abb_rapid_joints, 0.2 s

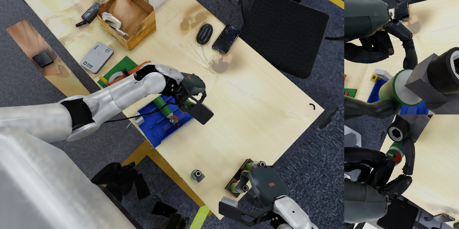R joints -40 -44 62 -100 31 30 -14, 330 -208 139, -10 6 -99, 52 85 0, 19, tips 23 112 126, 3 136 137, -23 94 76, -48 99 82, -69 120 74. L joints -31 1 -20 -76 -47 -54 13, 423 78 152, -26 -28 -92, -94 30 17, 33, tips 20 -63 79, 9 -139 139, -18 -102 65, -33 -120 76, -54 -128 64. Camera 180 -41 901, 23 20 -95, 66 -75 0
T_ROB_R: MoveAbsJ [-39.9,-44.3,62.2,-100.5,30.8,30.0,-13.7], vmax, fine, tool0;
T_ROB_R: g_MoveTo 18.8;
T_ROB_R: Set_thumb [22.7,111.8,125.9];
T_ROB_R: Set_index [2.8,136.1,136.8];
T_ROB_R: Set_middle [-22.6,94.1,76.0];
T_ROB_R: Set_ring [-47.5,98.8,82.4];
T_ROB_R: Set_little [-69.0,120.5,74.2];
T_ROB_L: MoveAbsJ [-30.6,0.6,-19.9,-76.0,-46.8,-53.8,13.3], vmax, fine, tool0;
T_ROB_L: g_MoveTo 32.7;
T_ROB_L: Set_thumb [19.5,-62.8,79.0];
T_ROB_L: Set_index [9.4,-139.3,139.1];
T_ROB_L: Set_middle [-17.9,-101.5,65.4];
T_ROB_L: Set_ring [-32.9,-120.0,75.9];
T_ROB_L: Set_little [-54.1,-128.1,63.9];

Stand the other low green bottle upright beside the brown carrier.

T_ROB_R: g_MoveTo 0.0;
T_ROB_R: Set_thumb [22.7,111.6,126.0];
T_ROB_R: Set_index [2.8,135.9,136.7];
T_ROB_L: MoveAbsJ [-28.7,-0.4,-13.7,-75.6,-39.2,-55.6,8.4], vmax, fine, tool0;
T_ROB_L: g_MoveTo 0.0;
T_ROB_L: Set_index [9.4,-139.0,139.0];
